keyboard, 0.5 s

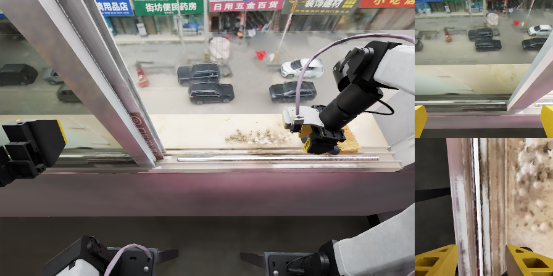R 255 462 243, -25 96 -10, 4 11 99, 38. L -268 232 146, 0 56 83, 100 0 0, 94. Camera 548, -1 88 48, 100 1 0

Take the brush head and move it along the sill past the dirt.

R> d55 f14 w45 k1 e1 j6 z15
